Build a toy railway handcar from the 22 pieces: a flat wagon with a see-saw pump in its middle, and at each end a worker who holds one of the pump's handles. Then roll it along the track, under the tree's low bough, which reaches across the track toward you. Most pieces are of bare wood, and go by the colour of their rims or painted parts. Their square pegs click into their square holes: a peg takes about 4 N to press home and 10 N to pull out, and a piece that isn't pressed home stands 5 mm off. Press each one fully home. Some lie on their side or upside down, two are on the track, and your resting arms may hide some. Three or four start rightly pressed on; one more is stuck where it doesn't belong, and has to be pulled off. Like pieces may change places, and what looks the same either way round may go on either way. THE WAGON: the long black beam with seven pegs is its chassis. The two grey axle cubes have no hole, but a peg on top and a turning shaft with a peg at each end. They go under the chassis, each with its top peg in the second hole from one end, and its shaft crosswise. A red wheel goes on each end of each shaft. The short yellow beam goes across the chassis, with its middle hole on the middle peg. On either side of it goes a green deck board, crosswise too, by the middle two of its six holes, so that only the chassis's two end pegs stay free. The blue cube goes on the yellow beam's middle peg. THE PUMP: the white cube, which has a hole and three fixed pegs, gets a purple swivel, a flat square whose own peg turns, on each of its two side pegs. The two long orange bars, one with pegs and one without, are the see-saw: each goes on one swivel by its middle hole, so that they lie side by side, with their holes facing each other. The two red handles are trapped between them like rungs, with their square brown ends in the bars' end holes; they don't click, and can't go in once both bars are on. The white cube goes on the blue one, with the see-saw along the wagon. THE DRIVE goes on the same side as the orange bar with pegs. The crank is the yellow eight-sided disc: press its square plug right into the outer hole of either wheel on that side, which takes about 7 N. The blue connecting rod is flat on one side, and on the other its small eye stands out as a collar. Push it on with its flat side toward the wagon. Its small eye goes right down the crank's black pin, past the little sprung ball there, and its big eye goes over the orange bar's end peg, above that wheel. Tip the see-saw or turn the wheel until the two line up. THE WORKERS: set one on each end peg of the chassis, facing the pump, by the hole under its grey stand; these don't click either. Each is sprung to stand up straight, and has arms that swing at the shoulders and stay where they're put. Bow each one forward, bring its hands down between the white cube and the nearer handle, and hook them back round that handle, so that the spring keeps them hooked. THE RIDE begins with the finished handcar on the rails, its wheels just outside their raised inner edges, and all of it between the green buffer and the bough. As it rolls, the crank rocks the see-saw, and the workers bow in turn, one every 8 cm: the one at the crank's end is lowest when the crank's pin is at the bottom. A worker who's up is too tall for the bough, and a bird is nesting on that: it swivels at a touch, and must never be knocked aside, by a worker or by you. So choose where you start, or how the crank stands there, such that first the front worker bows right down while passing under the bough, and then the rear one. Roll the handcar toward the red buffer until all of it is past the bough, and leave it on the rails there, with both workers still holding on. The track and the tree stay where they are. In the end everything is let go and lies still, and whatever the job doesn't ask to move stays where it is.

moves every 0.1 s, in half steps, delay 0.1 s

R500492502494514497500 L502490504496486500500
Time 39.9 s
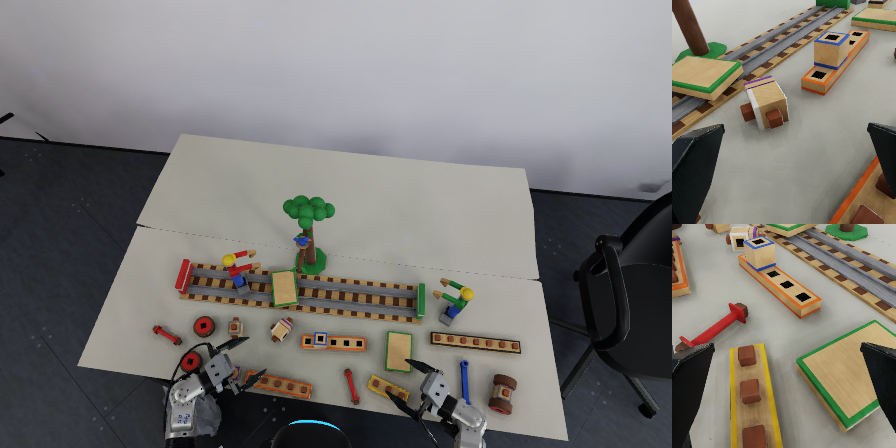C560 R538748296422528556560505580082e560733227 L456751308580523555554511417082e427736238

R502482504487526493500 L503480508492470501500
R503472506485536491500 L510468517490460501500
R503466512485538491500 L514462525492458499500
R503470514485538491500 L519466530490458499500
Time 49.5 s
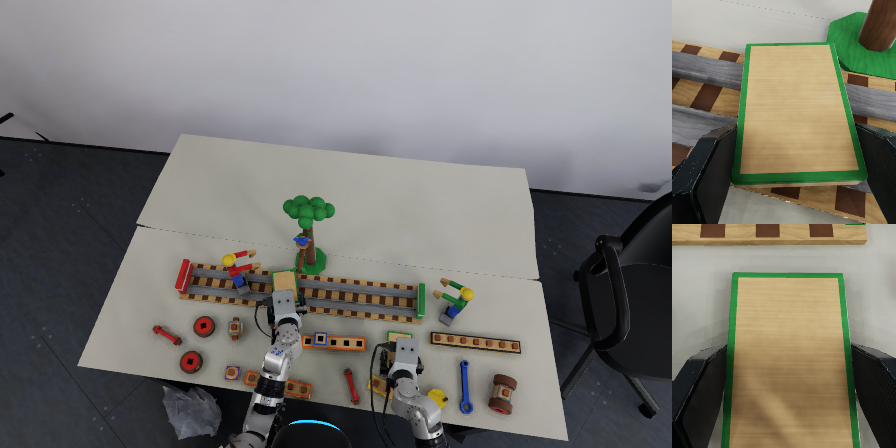C560 R542763314510570570599500486063e553741244 L470760349487549586599500515064e462742270

R500466500 L500458502
R522440500 L503442494504512502490
R544426498 L509440485504524504490
R568442495 L512452481505532506490
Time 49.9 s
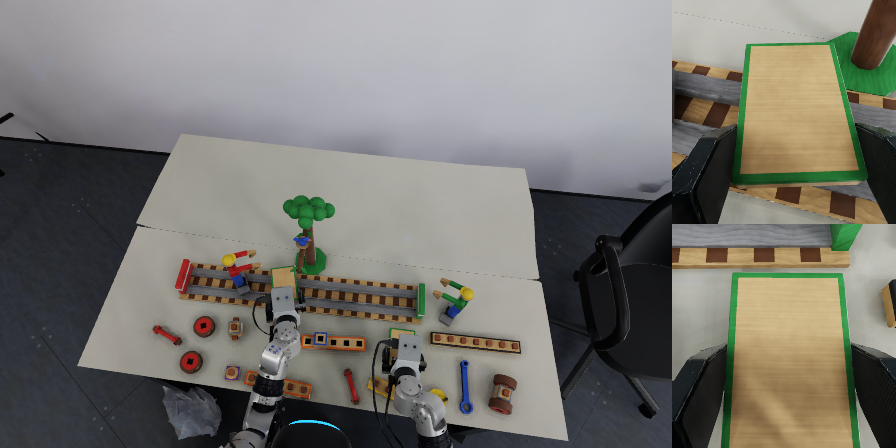C560 R545754314511569571599499486063e555738246 L469752348490547587599502510064e460741271

R578466492 L518472478503534506490
R582482494e552450475 L518484478503532506490
R588486497498500502490e549446471 L518488480505530506490
R593486501 L518488480504530504490
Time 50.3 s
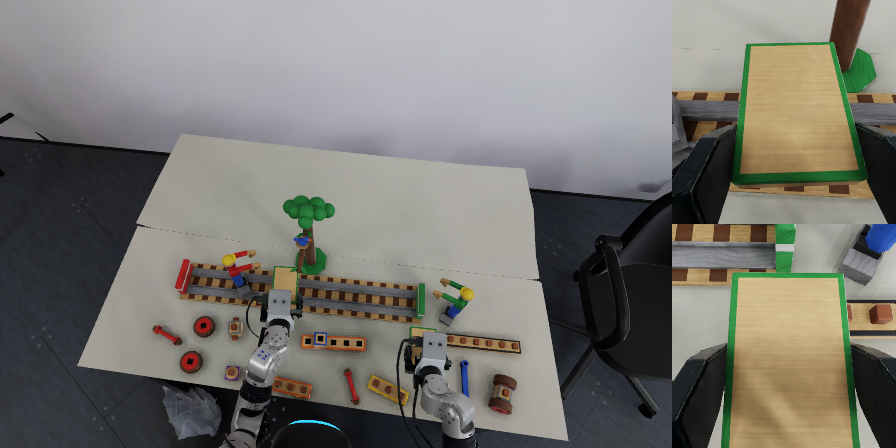C560 R558749313509571570599499488063e563731244 L471747345505545589599507491064e454741270

R589490501 L516492480504530504490
R595490501 L514492479504530504490
R597488503 L514492479505530506490
R599488502 L514490481504530504490
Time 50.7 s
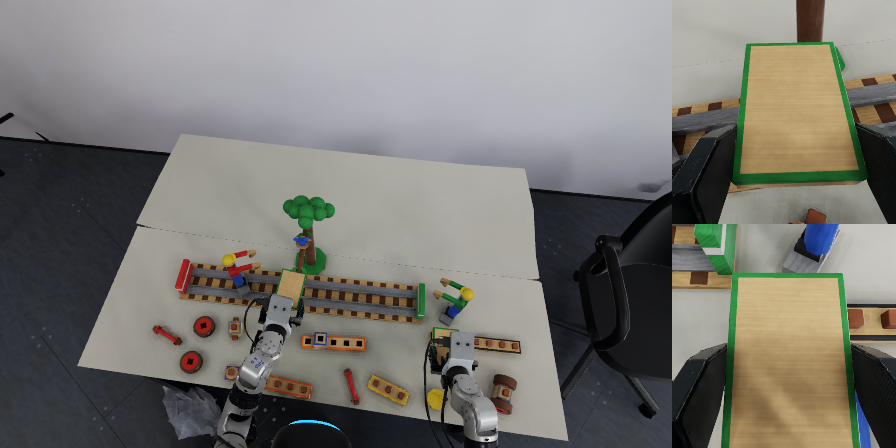C560 R570749313507572569599501489063e568724241 L473746342517544588597510476064e448741269

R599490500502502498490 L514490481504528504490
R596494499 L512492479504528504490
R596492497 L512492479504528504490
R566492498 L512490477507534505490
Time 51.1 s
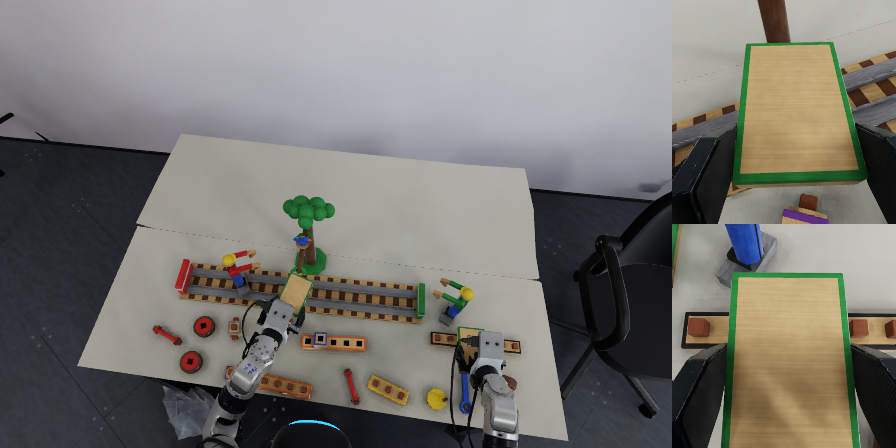C560 R587748313506572569599502489063e571716240 L476745337533542585589516458064e440739267

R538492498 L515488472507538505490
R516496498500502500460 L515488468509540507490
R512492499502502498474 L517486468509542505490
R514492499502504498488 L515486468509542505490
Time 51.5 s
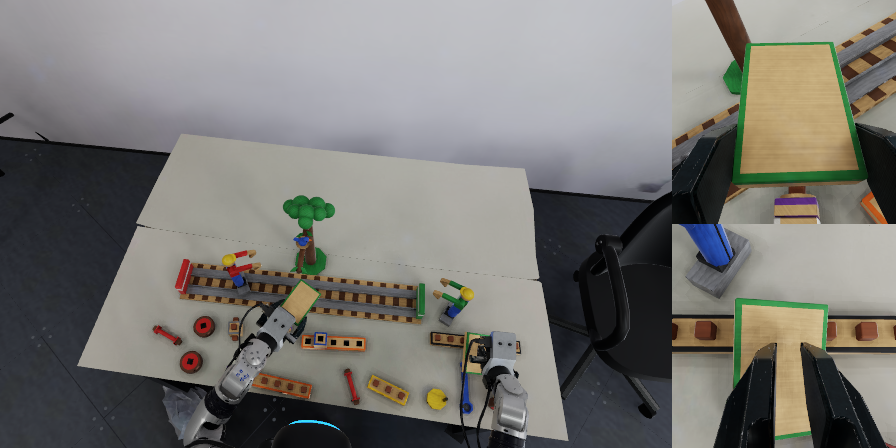C560 R590749313506572569599502489000e572715241 L479744332550542576575522438064e432735265

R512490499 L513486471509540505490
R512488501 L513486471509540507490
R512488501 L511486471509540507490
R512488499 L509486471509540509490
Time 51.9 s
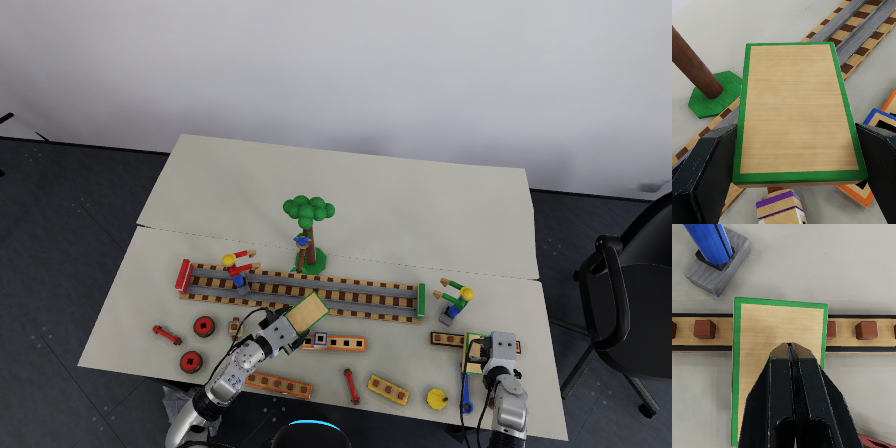C560 R590749313506572569599502489000e572715241 L482742325567542561555528421064e426730264

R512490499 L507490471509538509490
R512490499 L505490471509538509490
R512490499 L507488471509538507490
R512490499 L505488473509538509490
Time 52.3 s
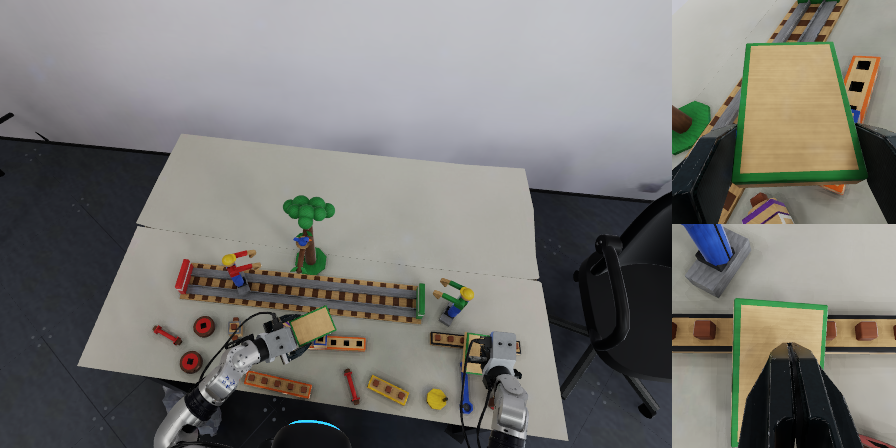C560 R590749313506572569599502489000e572715241 L485741318579544544531533411064e423727264

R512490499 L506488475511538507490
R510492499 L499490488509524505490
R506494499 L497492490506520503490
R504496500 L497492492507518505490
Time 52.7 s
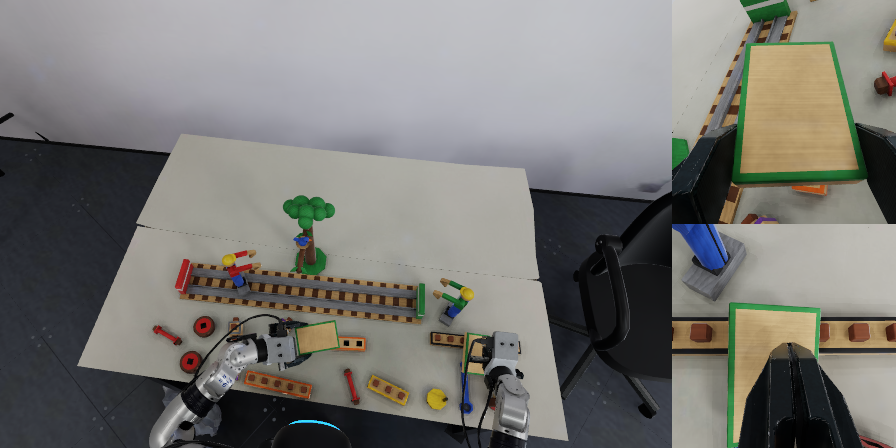C560 R591748313507571570599501488000e572714241 L487740314584545530513537408064e422724264

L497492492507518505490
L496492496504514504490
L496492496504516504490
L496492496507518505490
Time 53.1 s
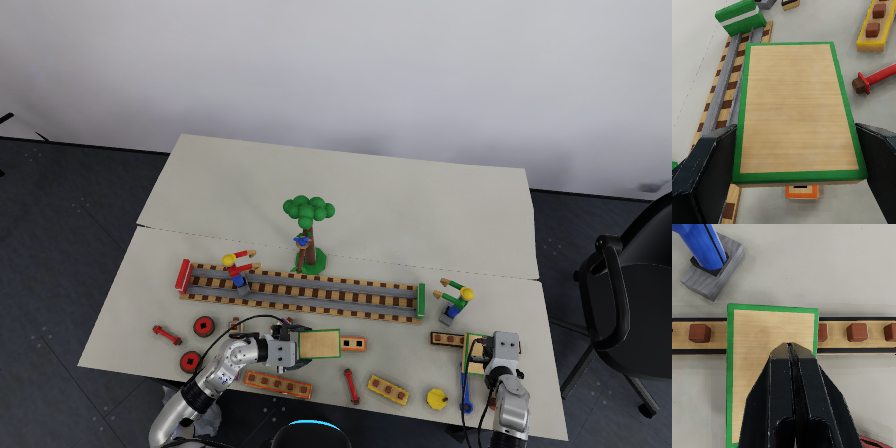C560 R591748313508571570599501488000e572714241 L488740310586547520500540408064e422723266

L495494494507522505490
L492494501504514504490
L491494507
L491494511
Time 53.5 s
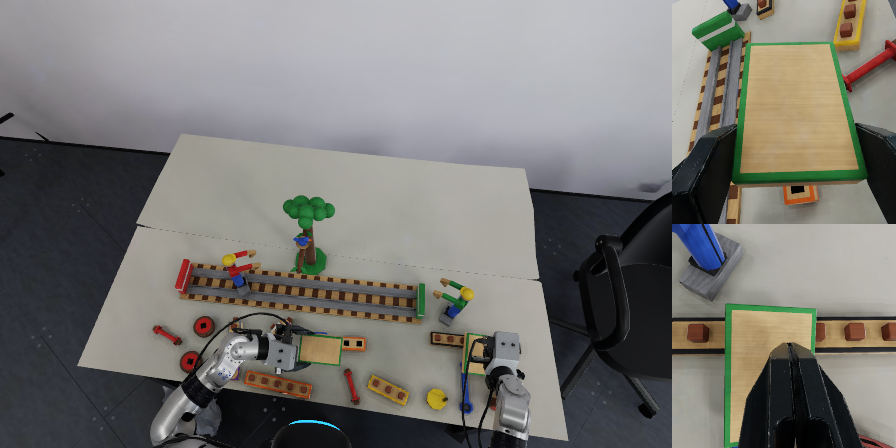C560 R591748313508571570599501488000e572714241 L488739308586549510486542410064e422723267

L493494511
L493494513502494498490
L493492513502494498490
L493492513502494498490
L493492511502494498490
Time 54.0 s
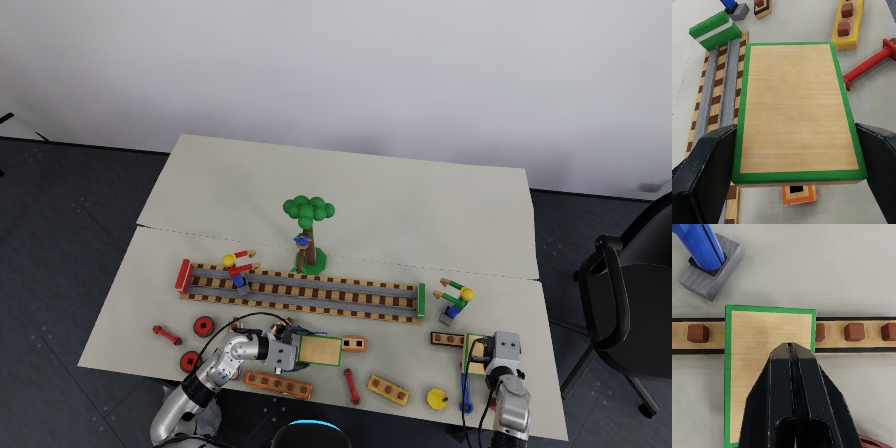C560 R591748313508571570599501487000e572714241 L488740308586550509486541410064e423723268

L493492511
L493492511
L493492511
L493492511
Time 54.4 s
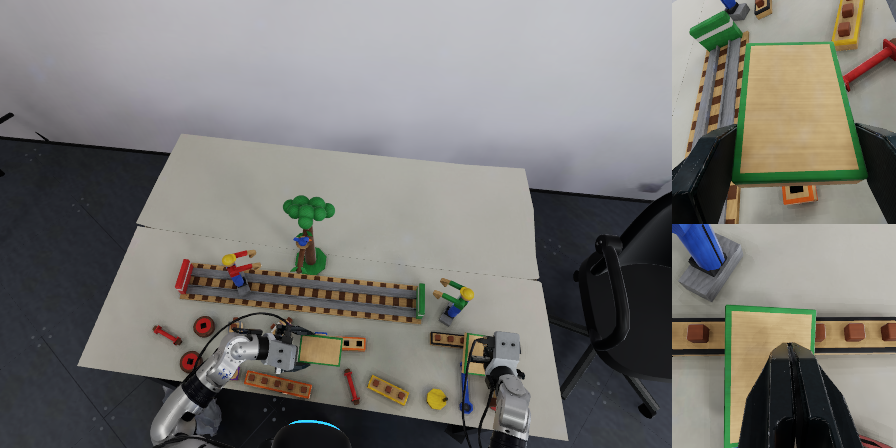C560 R591748313508571570599501488000e572714241 L488740308586550510486542410064e423723268

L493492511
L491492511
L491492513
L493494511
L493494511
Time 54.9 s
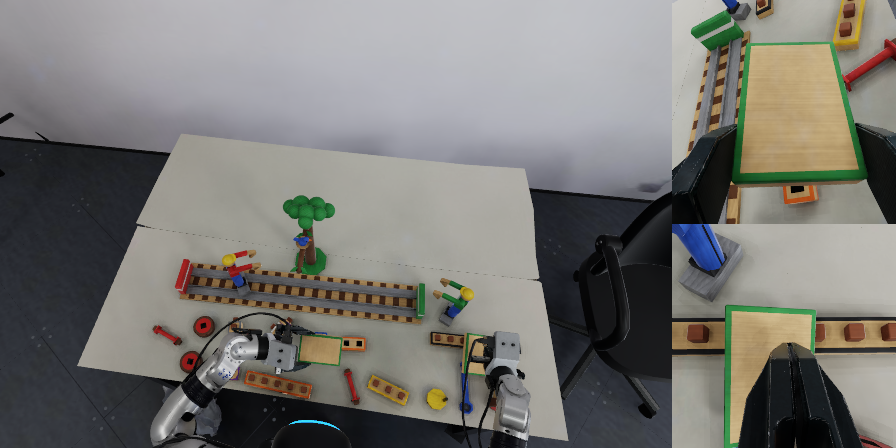C560 R591748313508571570599501487000e572714241 L488739308586550510487542410064e422723267

L493494509
L493494509
R505498473490508503540 L493494509
R509494449482518504540 L493494511
R509490429478520506540 L493494511
R507486423483518508522 L495496507
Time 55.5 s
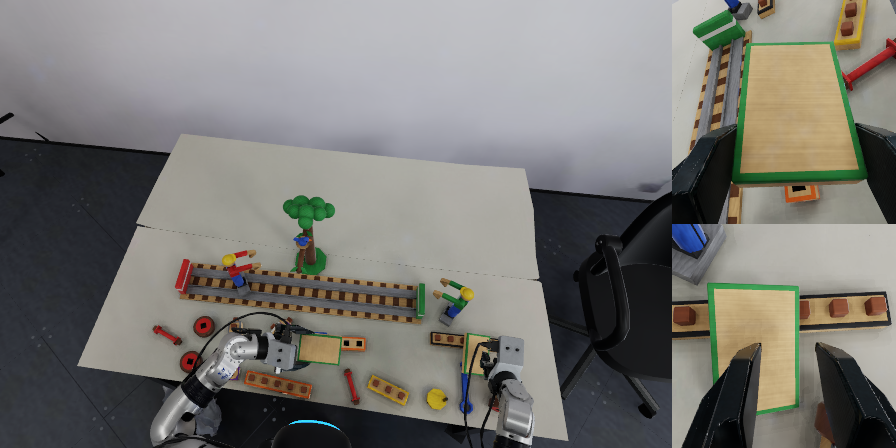C560 R594747305513577562598500479043e572712238 L488739309586549511487542410064e422723267

R508484435488514505509 L496496504
R506484441490512505500 L496496504
R509486447492512505500 L496494504
R509492445490512505500 L496494504
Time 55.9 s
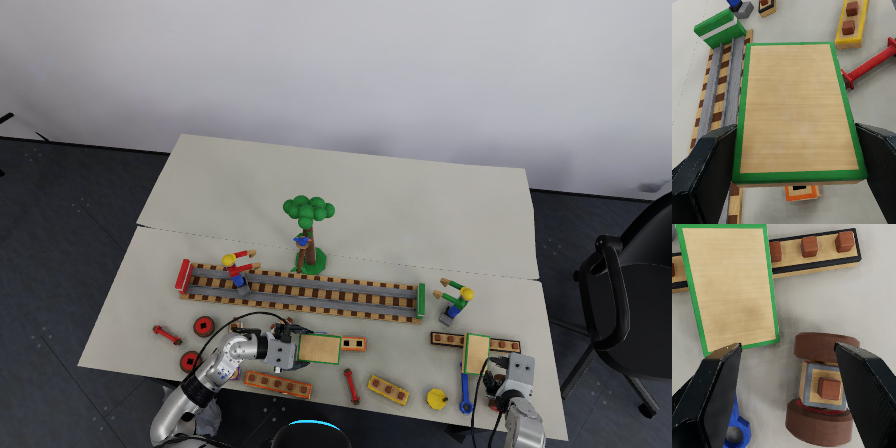C560 R595745295516582555596500472051e572710232 L488739309586549511488542410064e422723267

R506492457492510503500 L496494504
R505506467492508505500 L498496504
R508518477494508505500 L498496504
R508524481494508505500 L498496504
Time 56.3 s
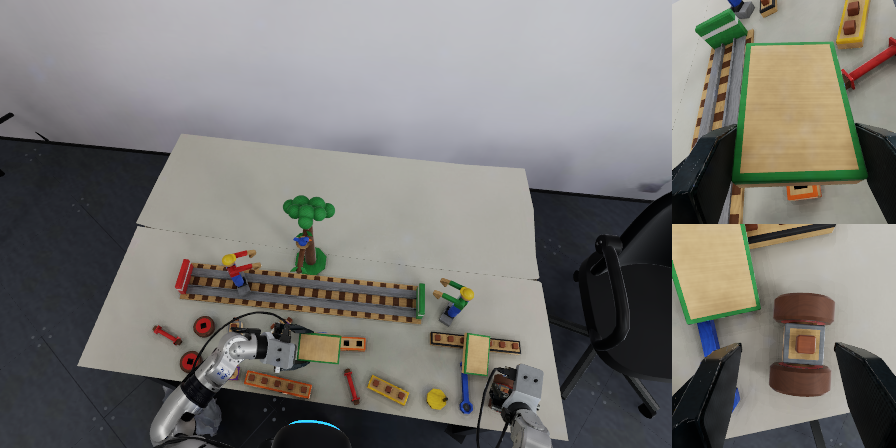C560 R597744288518584551594499467051e572709229 L488739309586549511488542410064e422723267

R508524481492508503500e499492490 L498496504
R506524481492506503500e499488490 L498496504
R504522483494504505500 L498496504
R503518490496504504500 L498496504
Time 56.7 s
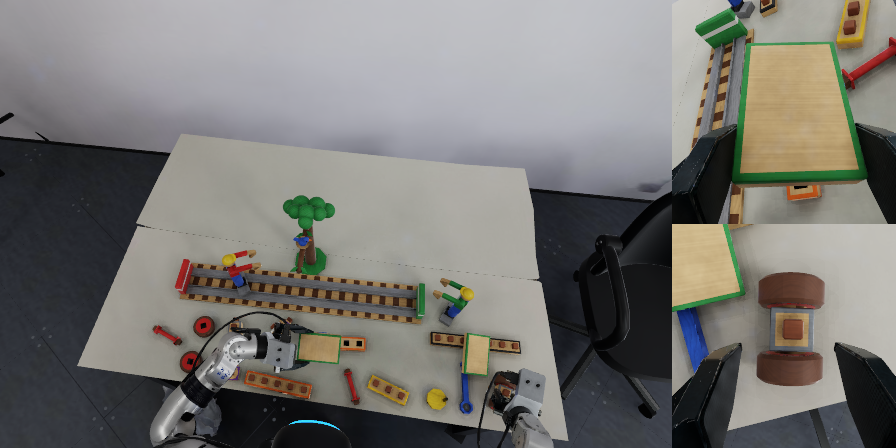C560 R599747286520586547593499463051e572708228 L488739309586549511488542410064e422723267

R505518487494504503500 L498496504
R503516490496504502500 L498498502
R501510492
R499508494
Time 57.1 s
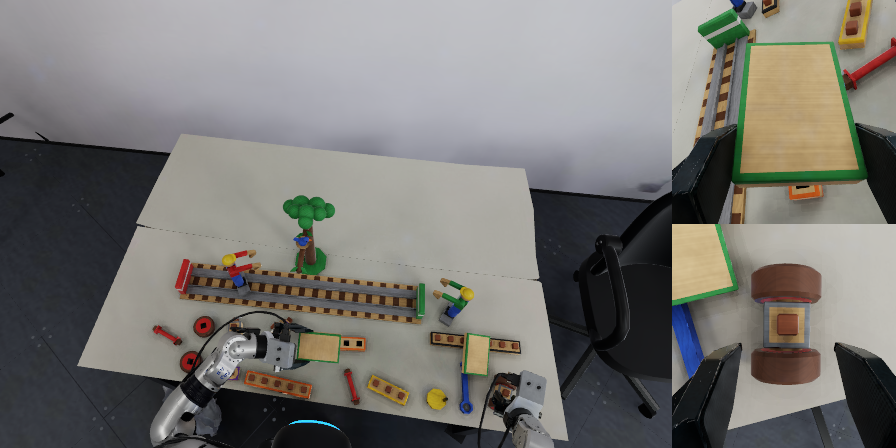C560 R599748285520587546592499462051e572708228 L488739310586549512488542410064e422723267

R499508494
R497508494
R497508494
R497508494
R497508494
R497508494
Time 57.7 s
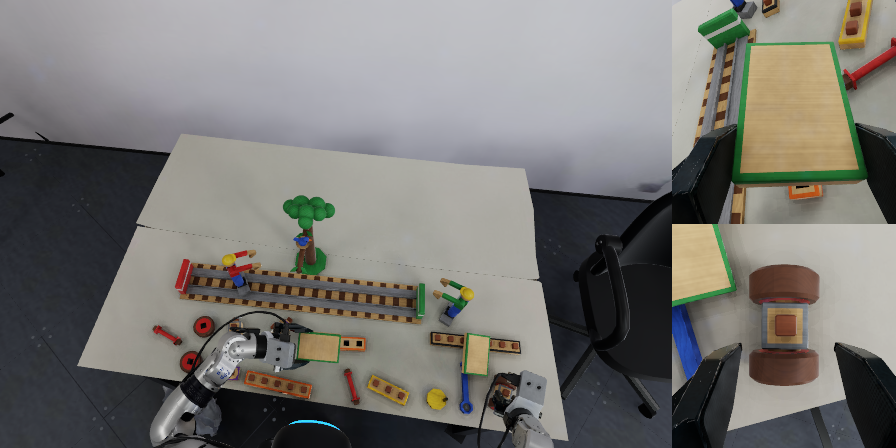C560 R600749285520587546592499461051e572708228 L488739309586549512489542410064e422723267

R498506496
R500504496
R500504496
R500506496
R500506496
R500504496
R500504496
R500506496
R500504496
R500504496
R500518504
R503528510498500500500
R503534510
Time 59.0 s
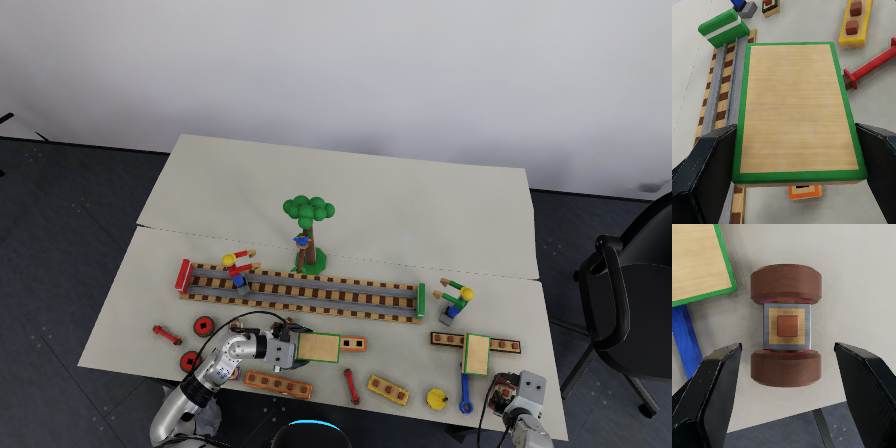C560 R599749286519587546592500461051e572709228 L488739310586549512489542410064e422723267

R506534503
R506528501
R506526501
R506524499
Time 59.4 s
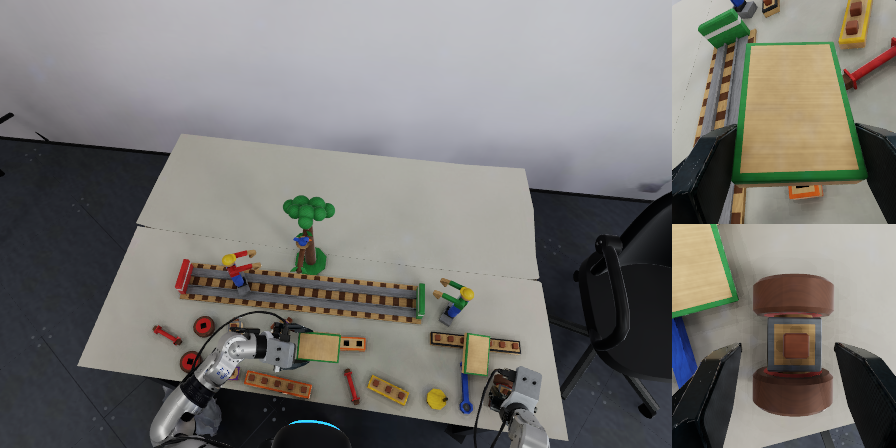C560 R600754288519587546592500462051e572710231 L488739310586549512489542410064e422723267

R506524499
R504524502
R504518502
R502514496
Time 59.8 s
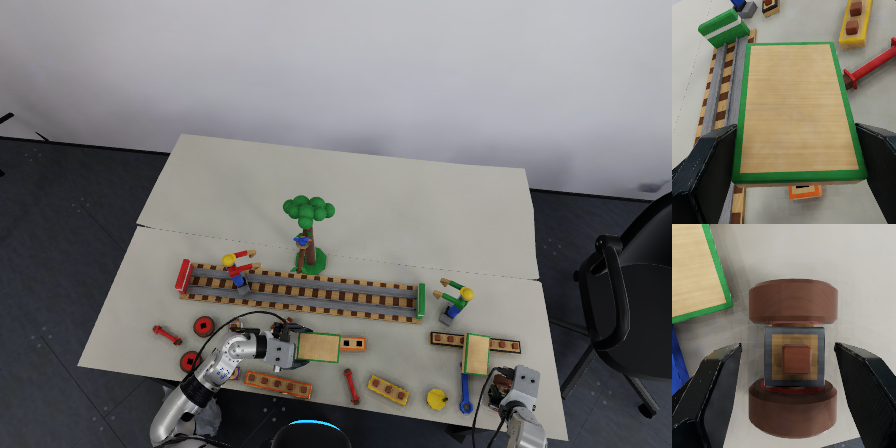C560 R600756289519587546592500461051e572711232 L488739310586549512489542410064e422723267

R501510494
R502508496
R500508496
R500506496
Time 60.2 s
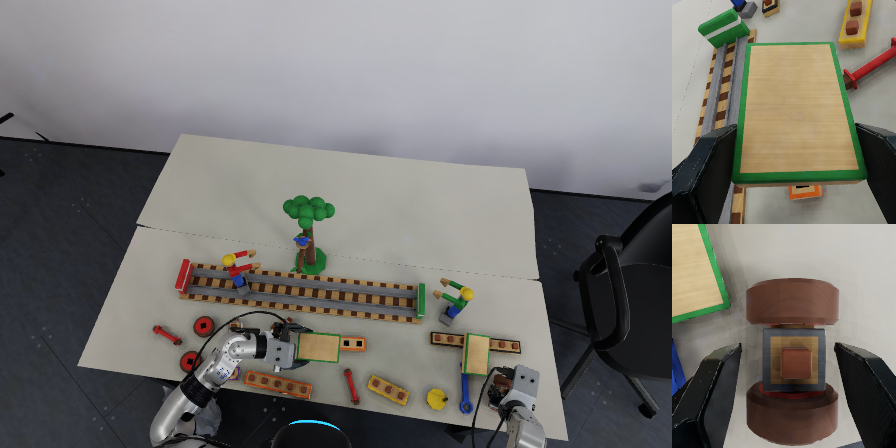C560 R601757289519587545592500461051e572711232 L488739310586549512489542410064e422723267

R500506496
R500504496
R500504496
R500504496
R500504496
R502506496
R502506496
R502504496
R500504496
R500504496
R500504496500500498460
R500504498500500500460
R502502498500500500462
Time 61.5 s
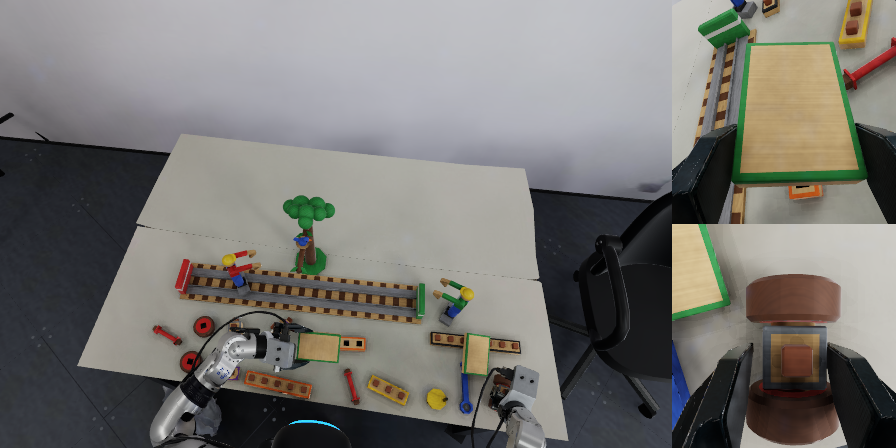C560 R600757289520587546592499461035e572711232 L488739310586549512489542410064e422723267

R500506496498500500470
R500504496498500500470
R500504496498500500470
R500504496
R500504496
R500504496
R500504496
R500504496
R500504496
R500504496
R500504496
R500504498
R500504498
R500504498
R500504498
R500504498
R500490498
R500474498
R491444511500494500490
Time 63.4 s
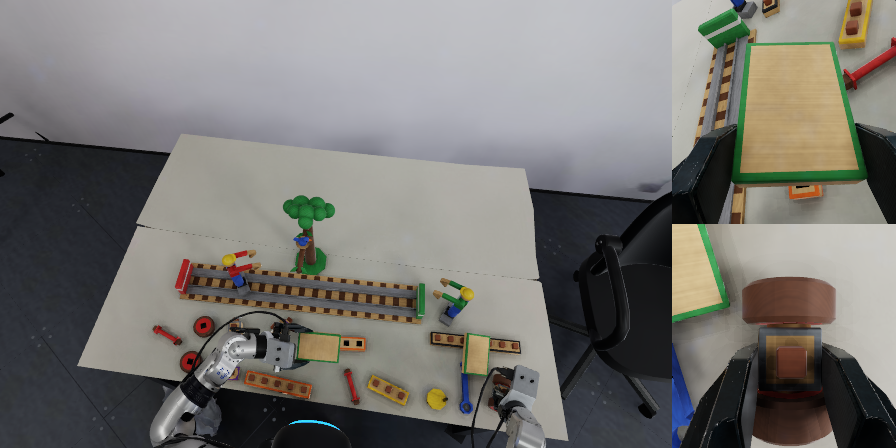C560 R601757288520587545592499461031e572711232 L488739310586549512489542410064e422723267

R481414532504486500490
R465414552506476499490
R449434559504470504490
R451458551502472504490
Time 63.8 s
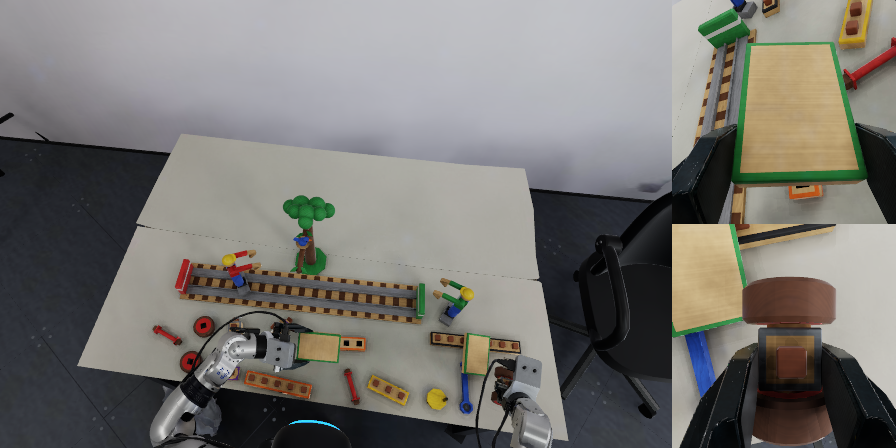C560 R596744294516587547596498472031e573704236 L488739310586549512489542410064e422723267

R446470545500470504490
R442476544500468504490
R452480539502472502490
R447486535500470502490
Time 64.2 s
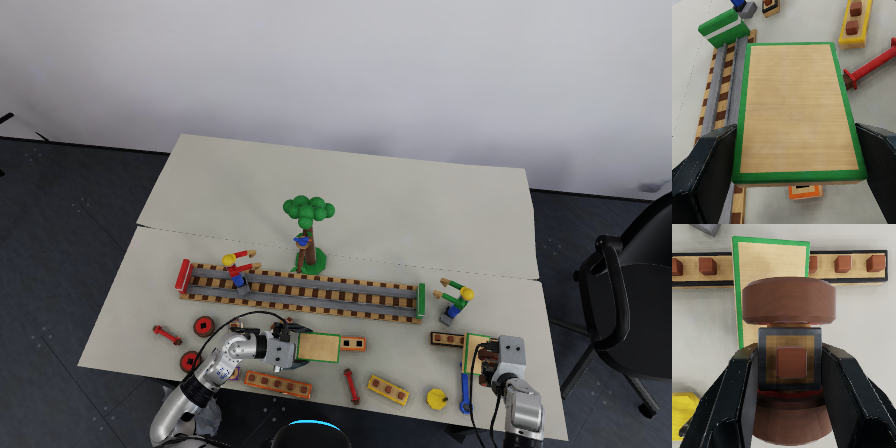C560 R587739303506587549599499490031e573699241 L488739310586549512489542410064e422723267

R439490536498468500490
R451488531500474498490
R452502521496474498490
R440504522496470500490
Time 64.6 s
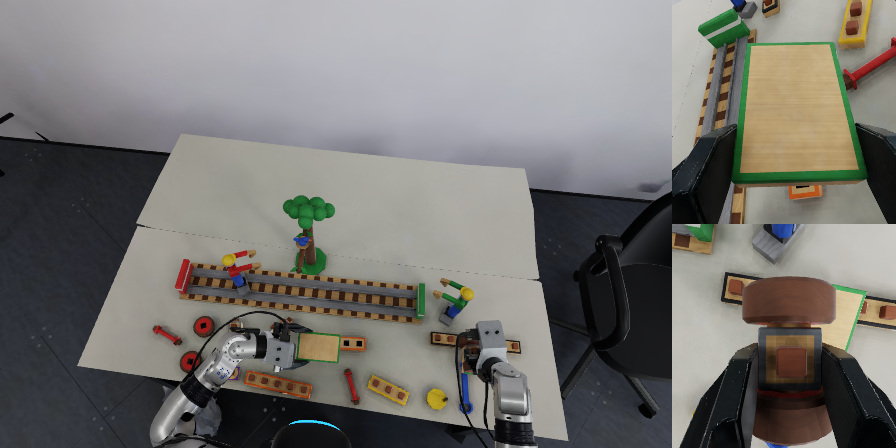C560 R578738308497588548600500506031e573698246 L488739310586549512489542410064e422723267

R448496525500474500490
R448504519500472498490
R440508520500468500490
R446502519502472500490
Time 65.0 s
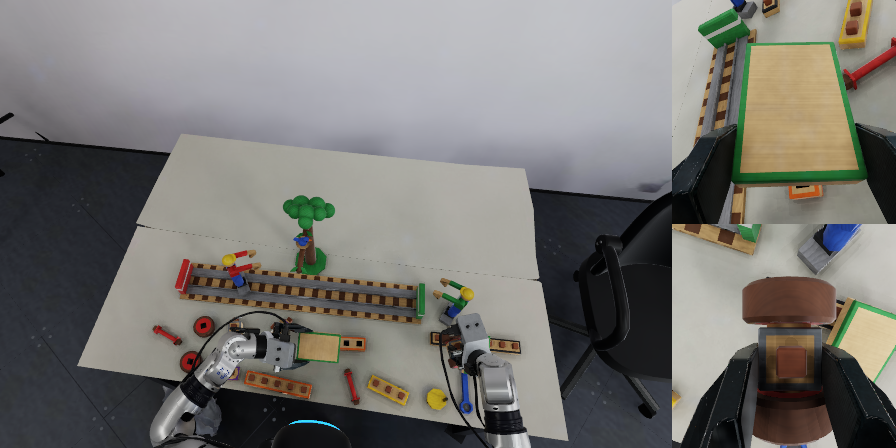C560 R569739311489588546598501522031e572700250 L488739310586549512489542410064e422723267

R443506516504472500490
R437512512504470500490
R439508516504472502490
R441512512506472499490
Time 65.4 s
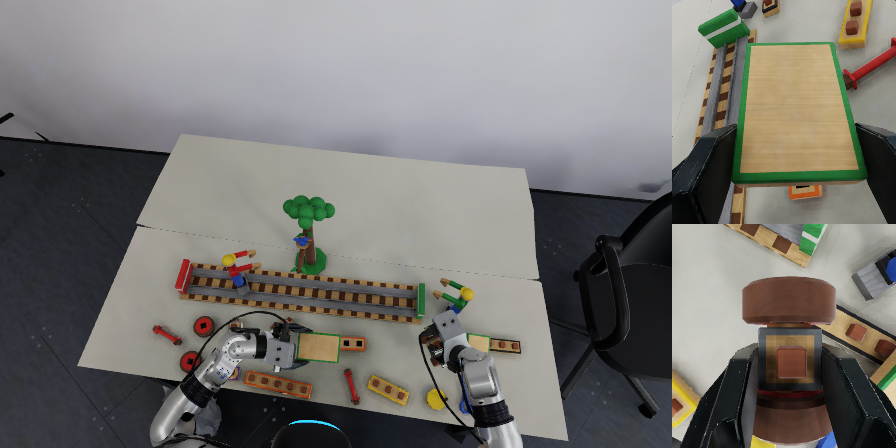C560 R558742313480588543592502538031e572703253 L488739310586549512489542410064e422723267

R444520505504474500490
R440522504506472501490
R462510506506482499490
R474512505506488499490
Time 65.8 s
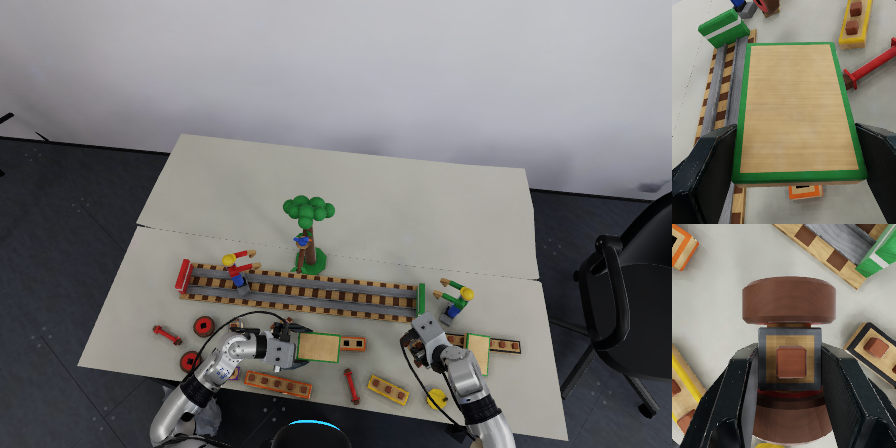C560 R548747313473588539585503553031e571706255 L488739310586549512489542410064e422723267

R480516504506490499490
R480518504506488501490
R482512506506490499490
R485506508506492499490
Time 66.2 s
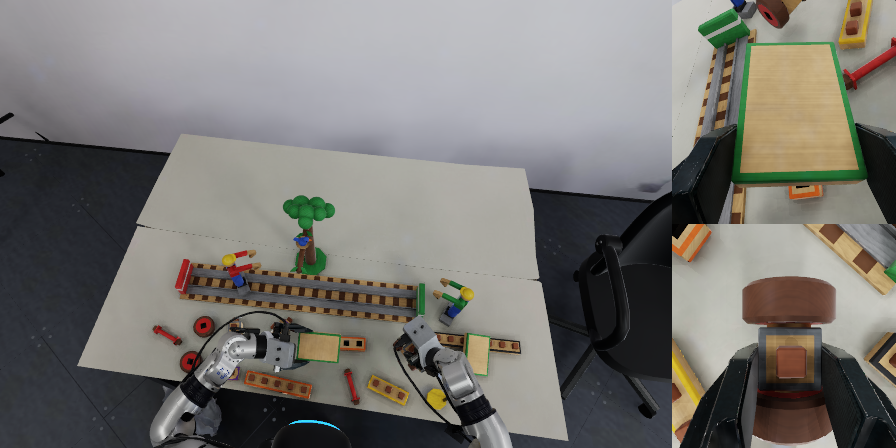C560 R546751312472588538583503556031e571708255 L488739310586549512489542410063e422723267

R484506506506492501490
R488506505506492501490
R487504507506492501490
R485502508506492501490
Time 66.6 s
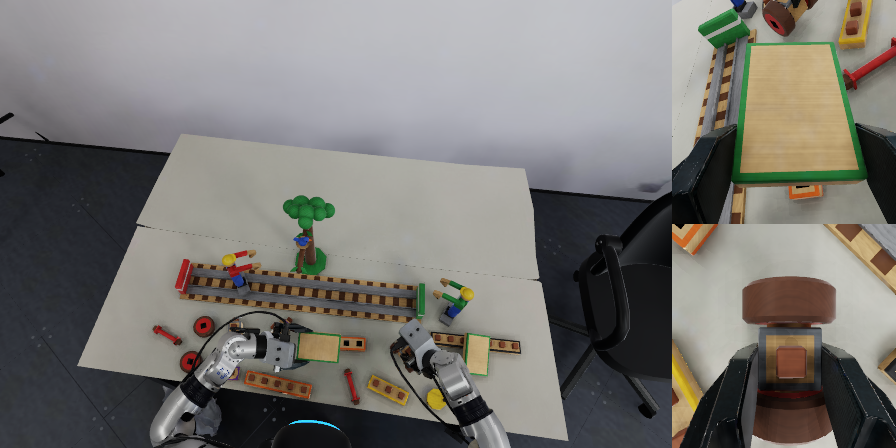C560 R545754311470588537581502559031e570710255 L488739310586549512489542410063e422723267

R487500507504494502490
R491496507
R495492509
R495488511
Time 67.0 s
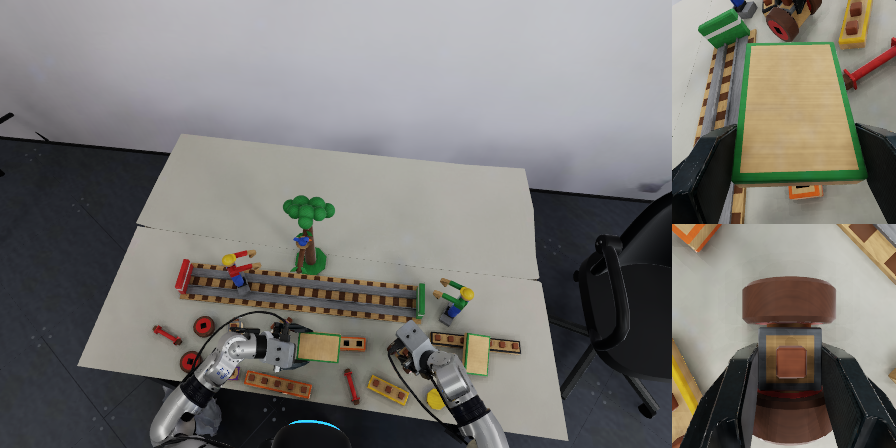C560 R543755311469588536579502561031e570710255 L488739310586549512489542410063e422723267

R495488509
R497488510
R495488511
R495488511
R497488510
R497488510
R497488510
R497488510
R495488511
R497490508
R497494506
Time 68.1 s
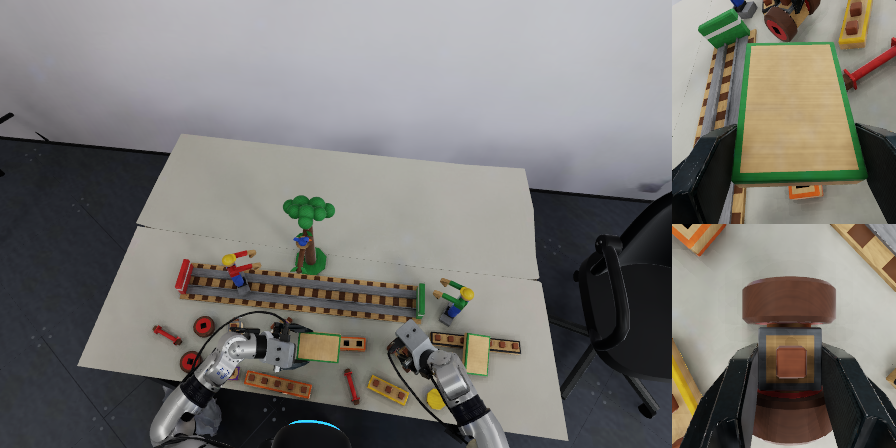C560 R543755311469588537579502562031e570710255 L488739310586549512489542410063e422723267

R498494504
R498494504
R498494504
R498494504
R498494504
R498494504
R498496504
R498496502
hold
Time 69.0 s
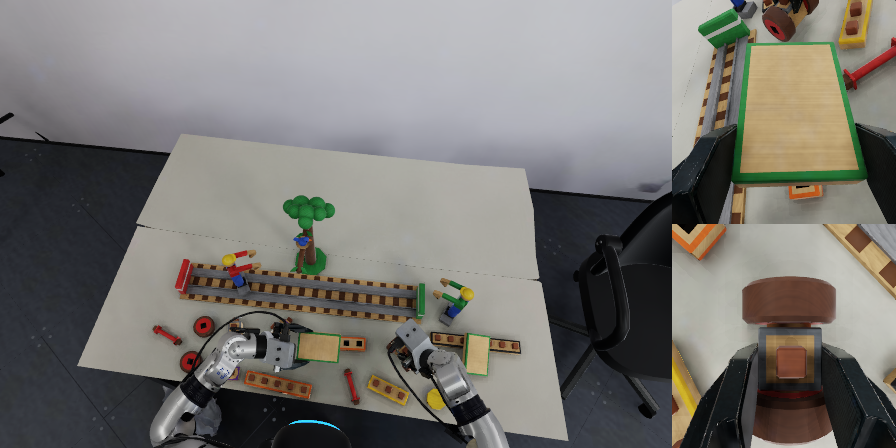C560 R543754312468587538579502562031e570710255 L488739310586549512489542410063e422723267

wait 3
R500506500
R502512502
R502516502498502502490
R504520500
R502520498
R502516498
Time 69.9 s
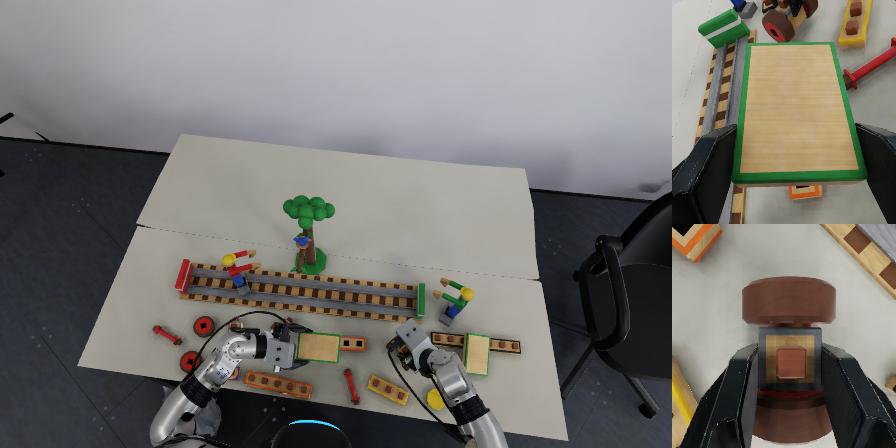C560 R543756312468587538579503561031e570711255 L488739310586549512489542410063e422723267

R502514498
R502512498
R500508498
R500506498
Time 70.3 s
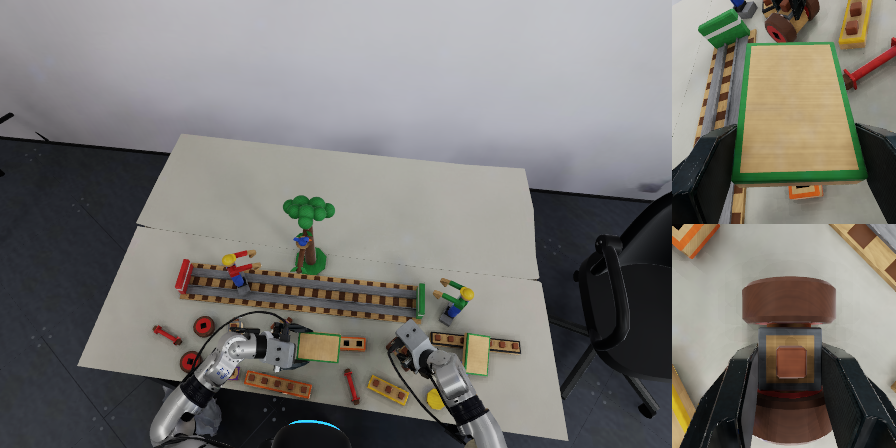C560 R543757312468587538579503561031e570712255 L488739310586549512489542410063e422723267

R502506498
R502506498
R502506498
R502506498
R502506498
R502506498
R502506498
R502506498
R500506498
R500506498
R502504498498500498522
R500502498498500498522
R502502498498500500519
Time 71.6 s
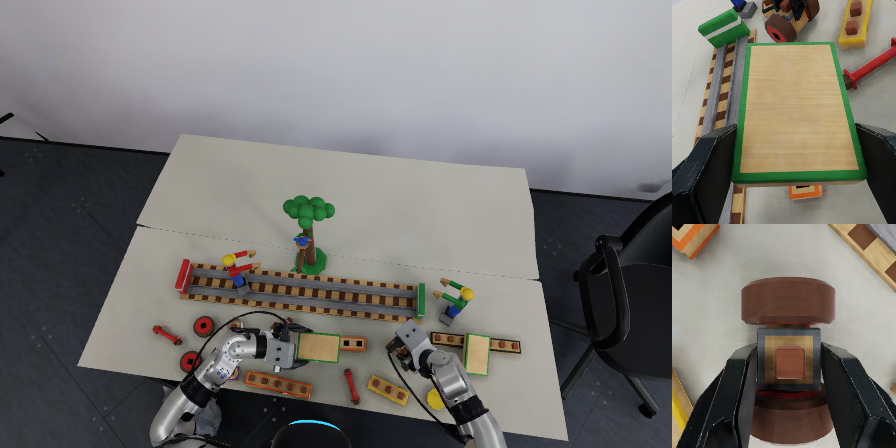C560 R543757312468587537579503561040e570712255 L488739309586549512489542410063e422723267

hold
R500496502
hold
R505482493
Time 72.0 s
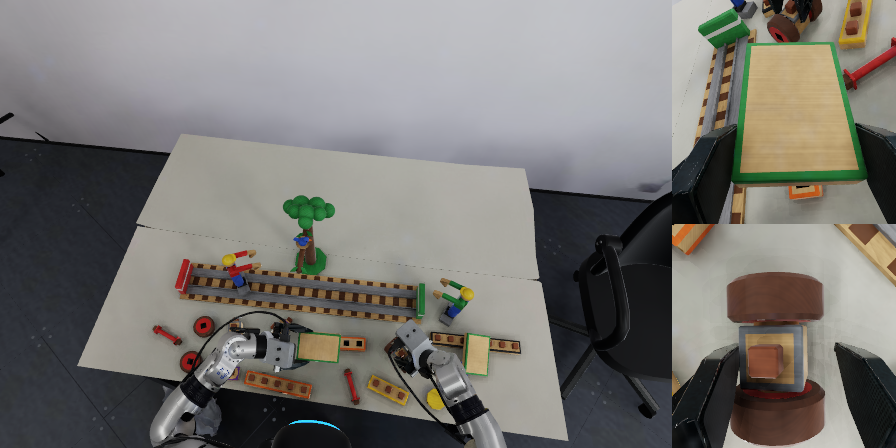C560 R543758312468587537579503561052e570712255 L488739309586549512489542410063e422723267

R511468487
R512454481
R510452479
R503466488
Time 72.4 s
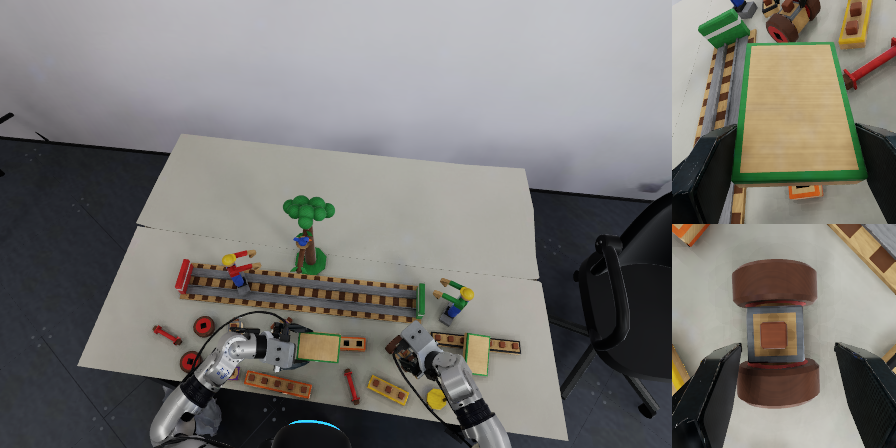C560 R547752310470588538579501561052e571708253 L488739309586549512489542410063e422723267

R497482494
R494494499
R496494500
R498496500
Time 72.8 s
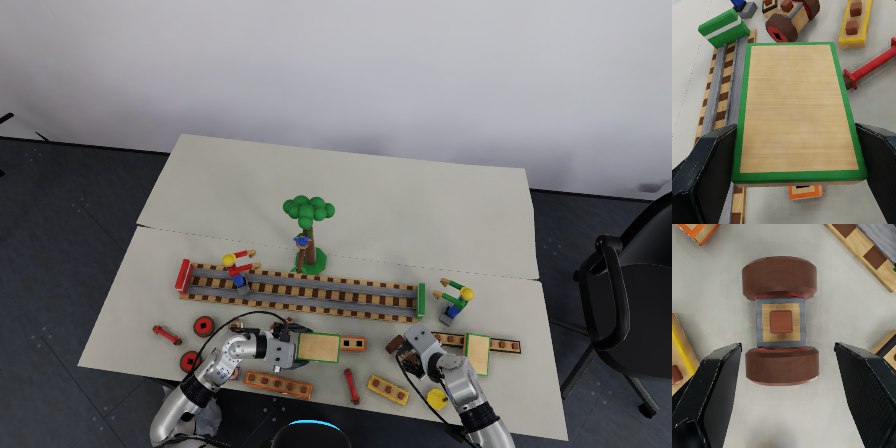C560 R547750309469587537579502561052e572706252 L488739309586549512489542410063e422723267

R498496500
R498496500
R498496500
R498496500
R498496500
R498496500
R498496500
R498496500
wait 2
R506486499509512505528
R514474497515524513528
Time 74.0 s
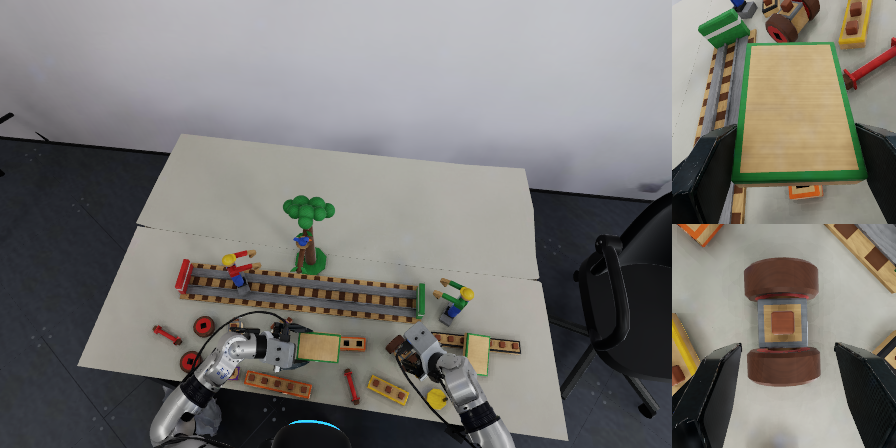C560 R547750309468587538580503560063e572706249 L488739309586549512489542410063e422723267

R528460495522530518516
R534448501526530520500
R548446501530530519500
R555446503532530519500
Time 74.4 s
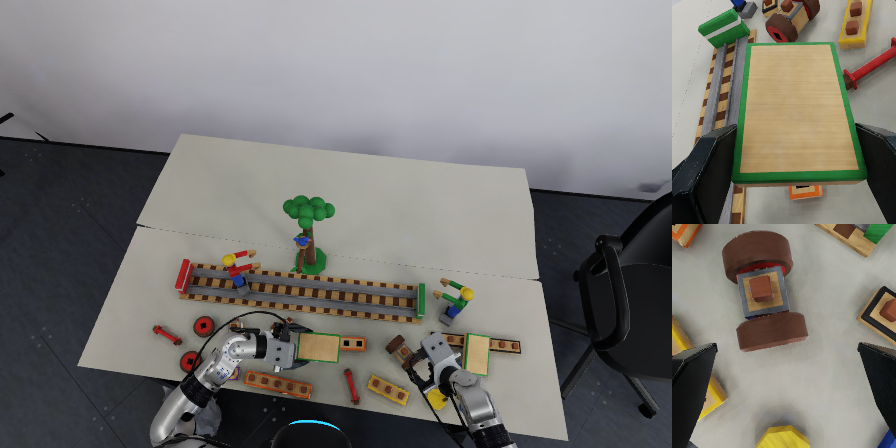C560 R554748304469581550590507543079e573705239 L488739309586549512489542410063e422723267

R565450506536532517500
R569454505536532517500
R576470495530532515500
R581484490525532514500
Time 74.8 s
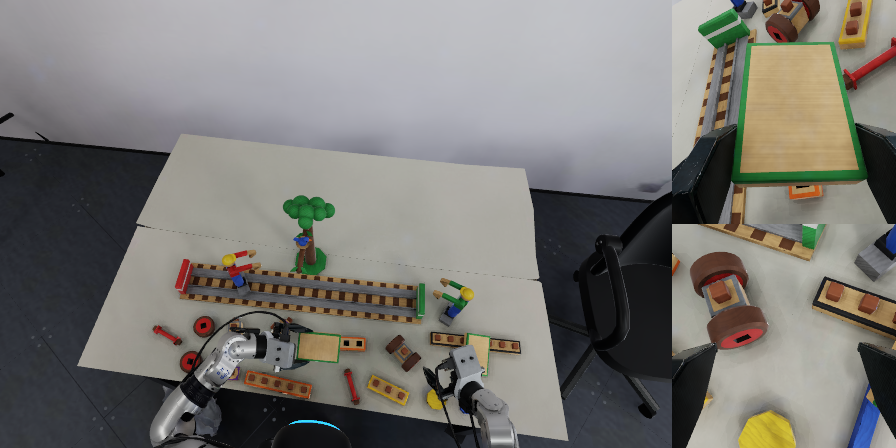C560 R564743302472569566595512528079e572707230 L488739309586549512489542410063e422723267

R581498488523532514500
R583508486523534514500
R577520486519532514500
R565526490515528513500
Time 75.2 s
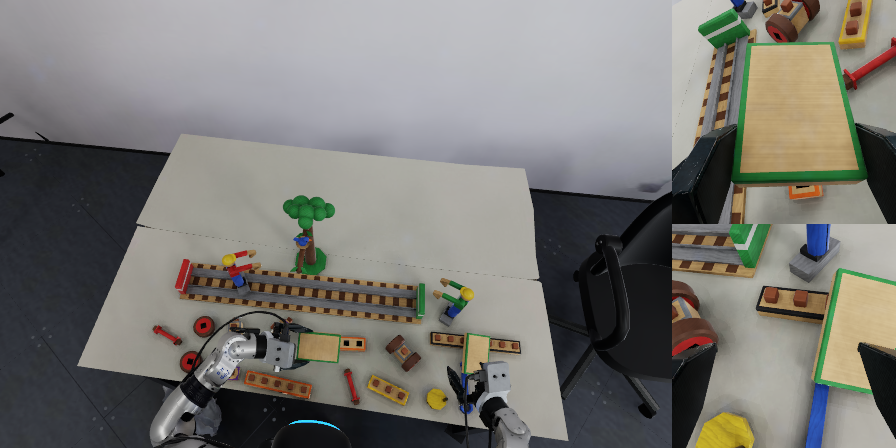C560 R578743300481556581598519510079e570713224 L488739309586549512489542410063e422723267

R552528493511522509500
R534530499507516507500
R522530504505512506500
R515528507505508506500
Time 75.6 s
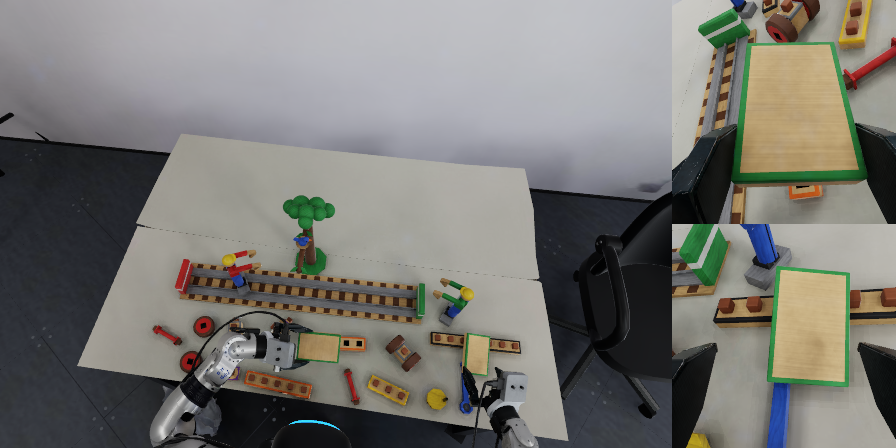C560 R587747301489547587597525498079e568719224 L488739309586549512489542410063e422723267

R511526505502506504500
R509522505500506504500
R506520503500506502500
R506520503500506504500
